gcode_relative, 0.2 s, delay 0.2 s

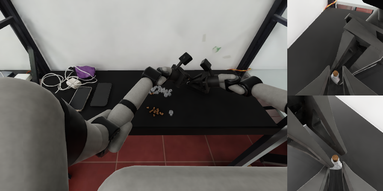R 614 -168 30, 42 79 -45, 88 -48 0, 18. L 615 -155 58, 31 -86 -41, -94 -34 1, 19. Base. Camera 64 62 499, 70 1 -72, 1 -100 0

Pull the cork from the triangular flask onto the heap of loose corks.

T1 G91 G1 X0.0 Y0.0 Z0.0 A0.0 B0.0 C0.0 S12.2
T2 G91 G1 X0.0 Y0.0 Z0.0 A0.0 B0.0 C0.0 S6.4
